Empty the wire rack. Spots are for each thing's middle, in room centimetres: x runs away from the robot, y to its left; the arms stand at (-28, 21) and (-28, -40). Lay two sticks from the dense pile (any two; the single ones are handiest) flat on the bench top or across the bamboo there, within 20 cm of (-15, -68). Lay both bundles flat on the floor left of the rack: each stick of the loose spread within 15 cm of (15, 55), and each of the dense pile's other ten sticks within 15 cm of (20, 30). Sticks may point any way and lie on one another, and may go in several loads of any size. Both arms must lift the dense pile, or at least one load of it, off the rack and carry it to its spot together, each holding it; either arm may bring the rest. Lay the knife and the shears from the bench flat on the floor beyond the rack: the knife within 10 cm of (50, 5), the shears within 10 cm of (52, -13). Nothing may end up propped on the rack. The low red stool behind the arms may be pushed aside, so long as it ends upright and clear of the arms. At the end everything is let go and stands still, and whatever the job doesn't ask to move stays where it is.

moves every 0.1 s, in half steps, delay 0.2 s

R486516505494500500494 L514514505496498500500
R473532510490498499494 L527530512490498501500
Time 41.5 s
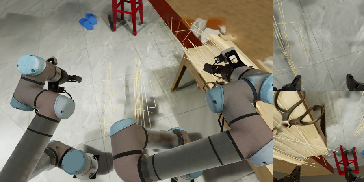C555 R591619372498555584400496501087 L409658374500588547400499502088

R447558520480498499483 L552558522482494499500
R428580527474496500484 L572582531476494500500
R406604535466496498478 L595606539468490500494
R391620542462496499479 L614624546462490499494
R377634547458496497479 L626638549458488499492
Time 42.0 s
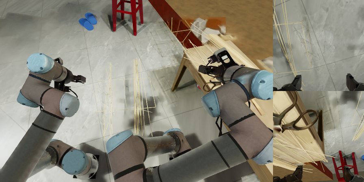C555 R585625373497561579400496500076 L414664377500591542400499501088

R367642550454496495479 L632646551456488497490
R361648552452494495484 L632644553456488497500
R357652552452494495485 L632642551458488497500
R355654551449494494493 L622630547460488497500
R355656551449494494494 L611618544464490497500
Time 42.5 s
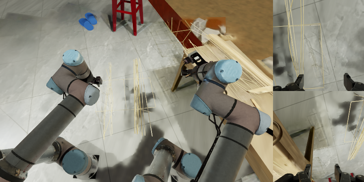C555 R568645380496578563400496498050 L433684384499598521400500495079

R353656549449494494500 L593600535470492498500
R353652549449494494500 L578584530476492498500
R353654549449494494500 L554558522482494497500
R355654549449494494500 L535536514490496499500
R359652546449494494500 L521520509494498498500
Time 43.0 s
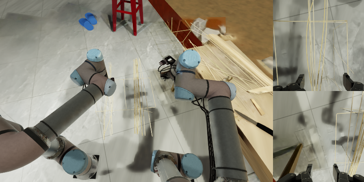C555 R546669388496592540400498495044 L448701390499600504400500490078

R363648546449494494500 L510510505
R375634541453496493500 L506504502
R384622536459496493500 L504502502
R404602531466496494500
R420586526472498496500
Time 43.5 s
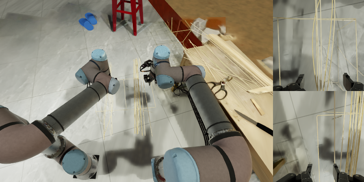C555 R526691395498599515400499493044 L451704392500600500401500489078

R445560518480498497500
R465538511488498499500
R480522505494500498500
R490510503
R494504502
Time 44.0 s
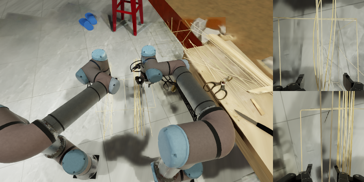C555 R515703398500600501400500492044 L452704392500600500401500489078

R498502500
hold
hold
hold
hold
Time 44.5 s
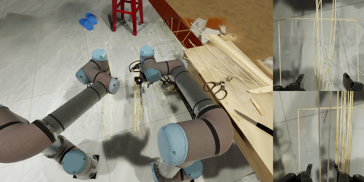C555 R514704399500600500400500492044 L452704392500600500401500489078

R500520500 L498518500
R500540498 L498538502
R500560498 L498558502
R500576496 L500572502
R500574498 L498572502
R500568498 L498566500
R500550498 L498548500
R500532498 L498532500
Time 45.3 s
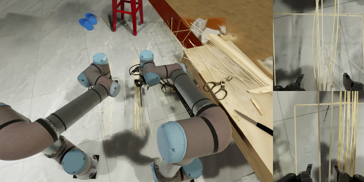C555 R514712399500600500400500492044 L452712392500600500401500489078

R500518498 L498520500
R500510498 L498512500
R500506498498500500460 L498506500500500500460
R500504498498500500460 L500502500500500500460
R500502500500500500460 L500498500500500500460
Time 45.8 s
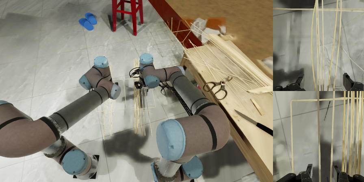C555 R514716398500600500400500492044 L452717392500600500401500489078

hold
R500500500500500500472 L500496500500500500460
R500500500500500500486 L500496500500500500460
R500500500500500500493 L500496500500500500463
R500500500500500500493 L500498500500500500463
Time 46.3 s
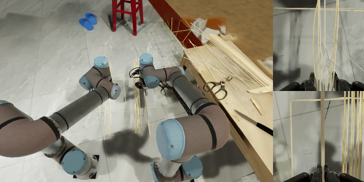C555 R514717398500600500400500492007 L451717392500600500401500489037

R500500500500500500493 L500498500500500500476
L500498500500500500491
L500500500500500500493
L500500500500500500493
L500500500500500500493
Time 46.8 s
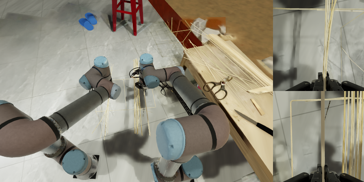C555 R514717398500600500400500492007 L451717392500600500401500489007

hold
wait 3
R500488500 L500488500
R500476500 L500478500
R500450500 L500452500
R500424502 L500430500
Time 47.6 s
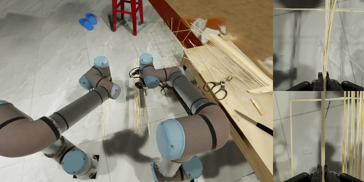C555 R514717398501600500400500492007 L451716392500600500401500489007

R500410502 L500406500
R500404502 L500390500
R500424500 L500390500
R500446500 L500394500
R500468500 L500424500
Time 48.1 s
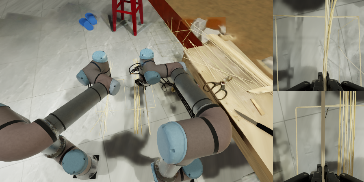C555 R514707398501600499400501492007 L452706392500600500401500489007

R500482500 L500450500
R500488502 L500472500
R500492502 L500486500
L500494500
hold
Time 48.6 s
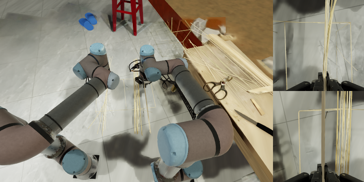C555 R514702398501600500400501492007 L452695392500600500401500489007

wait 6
R502504498
R502504498
hold
hold
hold
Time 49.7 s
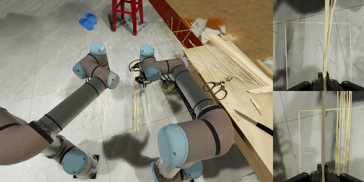C555 R514702398500600500400500492007 L452694392500600500401500489007

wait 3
R506474496 L476500498
R513452491500498502493 L454502497498502500493
R538418475502494504493 L409510495494502500493
R563392459504490506493 L373518493492502499493
R590376443506488506493 L341528489490502499493
R607368430506486506493 L319534489490504499493
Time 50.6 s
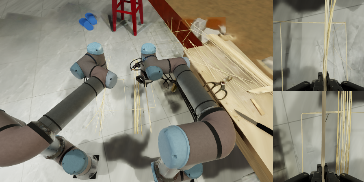C555 R516697397500600500400500491007 L446695392500600499401500489007

R621366421507484508493 L307542488490504499493
R626366415507484508493 L299548487490504499493
R632370412507482508493 L297560487492502499493
R636370410507482508493 L297568487494502498493
R640372410507484508493 L299580487
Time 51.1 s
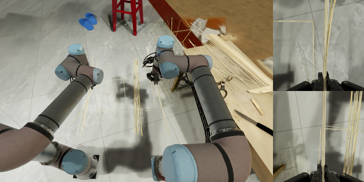C555 R532678387496600503401497483007 L420700391500600494400500491007

R644374409507484508493 L299588489500502500493
R648378409505486508493 L303596488
R652382411504486506493 L307604488504500502493
R658388410502488506493 L313610489506500502493
R664392410502490506493 L317616489508500501493
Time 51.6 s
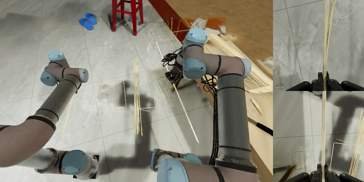C555 R554659374492600506403493475007 L389712390501600493400500492007

R670400411500492504493 L325626489508500501493
R676406411500492504493 L329632490510500501493
R682414411498494502493 L345642489508500501493
R688422410 L357650490508500499493
R692436410 L389648492506500500493
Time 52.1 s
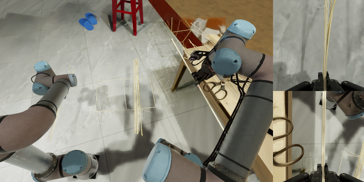C555 R579643361489599506405491470007 L362729389500600497400500492007

R696448410496500498493 L417646492
R698464409496502496493 L447624494
R698478409496502494493 L470606496
R698494409495504492493 L486574497
R698508407495504492493 L494546498
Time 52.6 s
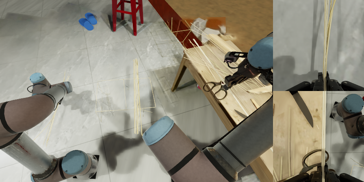C555 R608634348489599504405491469007 L346750388500600500400500492007

R696522410495506490493 L498526498
R696532410495508488493 L500514500
R690546412495508488493 L500508500
R684556414495508488493 L500504500
R661568424495508490493
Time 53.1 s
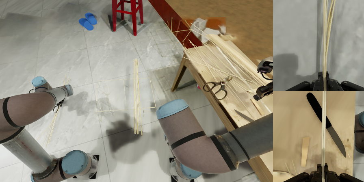C555 R638635335494600503404495472007 L345757387500600500400500492007

R640578434495506490493
R599578453498504494493
R566578469
R537558481
R519540491
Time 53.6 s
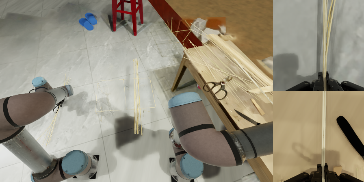C555 R661645325499600501403500475007 L345758387500600500400500492007

R510522495
R504512498
R502506500
hold
hold
